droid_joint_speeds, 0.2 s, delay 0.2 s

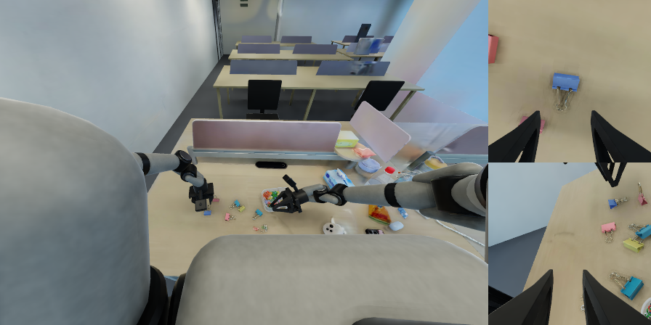R joints -42 46 -84 -74 58 -19 -66, 355 -65 138, -25 93 -26, 87 10 -48, 26. L joints -51 42 -77 -68 -50 -48 -42, 407 240 74, -18 -2 -98, -22 97 2, 45. Torso joints 698. Base. Camera 63 60 689, 71 0 -71, 0 -100 0

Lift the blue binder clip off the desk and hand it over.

[0.00, 0.00, 0.00, 0.00, 0.00, 0.00, 0.00, 0.71, 0.08, -0.08, 0.01, 0.09, -0.31, -0.13, 0.19, 0.46, 0.000, 0.000, 0.000, 0.00]
